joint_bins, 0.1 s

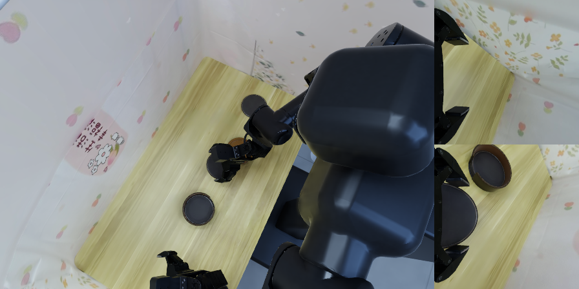R joints -7 -28 64 -106 -39 35 -29, 305 44 70, 53 44 -72, 64 -77 0, 103. L joints 46 79 -26 -122 77 -34 55, 278 438 164, 67 38 -64, 49 -87 0, 107. Camera 185 221 1087, 14 -25 -96, -88 -48 0

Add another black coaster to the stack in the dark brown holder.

129 133 130 129 135 129 132 220 128 128 128 128 128 128 128 255
